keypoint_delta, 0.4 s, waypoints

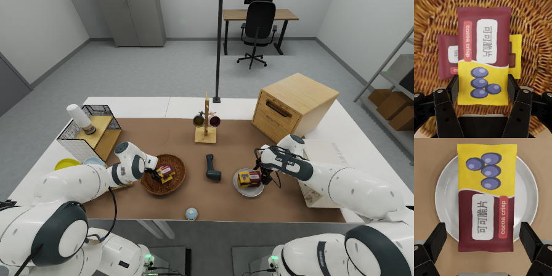R 281 885 463, -32 95 -3, -6 1 100, 87. L -309 916 498, 23 96 13, 53 -1 -85, 66. Camera 964, -1 76 65, 100 1 0

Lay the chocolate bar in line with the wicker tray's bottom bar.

R500503503496498496496498505 L501506498479500540521498472
